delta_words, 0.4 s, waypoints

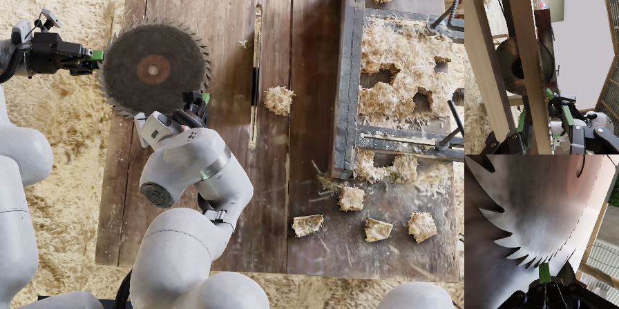R -66 1200 481, 22 56 80, -20 -77 60, 1. L -315 1217 586, 100 0 -4, 0 -100 0, 50. Camera 1215, 0 96 28, 100 0 0

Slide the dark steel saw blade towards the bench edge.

R left 13 down 2 away 9 tipaway 0 close 1 L right 0 tipaway 0 open 1
